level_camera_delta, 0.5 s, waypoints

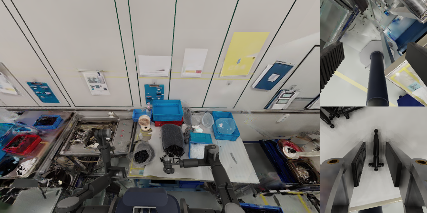R 94 1296 449, 9 93 36, 97 0 -26, 27. L -449 1154 506, 1 100 -6, 78 3 63, 74. Camera 1315, 0 71 70, 100 -1 0

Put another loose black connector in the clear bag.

R499501500500500500473 L500500500
